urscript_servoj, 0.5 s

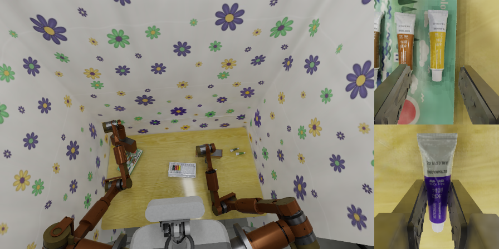R joints -47 115 94 -110 157 -112 15, 430 -182 56, 14 2 -99, 15 99 4, 12. L joints 11 93 59 70 35 -128 45, 494 354 63, -30 14 -94, 45 89 -1, 30. Camera 75 -36 1255, 45 -3 -89, -8 -100 -1
servoj([-0.8157, 2.0009, 1.6341, -1.9207, 2.7416, -1.9488, 0.2700]) # right
rq_move(219) # right
servoj([0.1896, 1.6251, 1.0331, 1.2131, 0.6179, -2.2290, 0.7786]) # left
rq_move(164) # left

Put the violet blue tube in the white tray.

servoj([-0.8212, 1.9602, 1.2275, -1.8156, 2.7658, -1.9519, 0.6783]) # right
rq_move(237) # right
rq_move(162) # left
